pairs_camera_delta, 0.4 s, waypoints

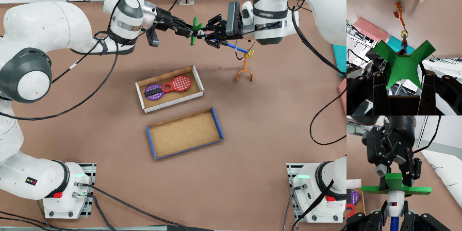R 112 -339 958, -87 -6 48, 13 -99 11, 29. L 81 -345 943, 90 15 41, -21 -67 71, 50. Camera 1036, -4 -33 -94

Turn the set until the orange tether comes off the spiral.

R: rotation rx=+0.1 ry=+0.1 rz=+0.1 grip=-22 | L: rotation rx=+0.2 ry=-0.1 rz=+0.4 grip=-40
